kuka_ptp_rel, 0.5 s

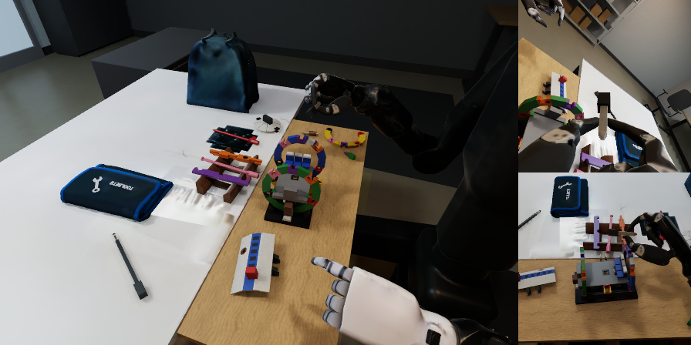R joints -21 -3 3 -24 -25 3 25, 419 -12 255, 29 93 -22, 69 -4 72, 6, tips 10 97 175, 10 125 184, -6 89 119, -24 94 123, -44 99 121. L joints 19 63 -23 -36 12 18 52, 319 320 162, 77 -47 -42, 60 34 72, 31, tips -13 100 176, -12 154 180, 3 103 116, 23 104 115, 41 111 118. Camera 312 608 570, 28 -72 -63, -93 -36 0

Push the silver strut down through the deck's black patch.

R: PTP_REL {A1 -0.61, A2 2.60, A3 -3.22, A4 2.30, A5 10.87, A6 4.65, A7 2.06}
R: GRIP(0.0)
L: PTP_REL {A1 7.94, A2 -1.31, A3 8.23, A4 0.79, A5 -0.34, A6 0.30, A7 -1.86}
L: GRIP(35.9)
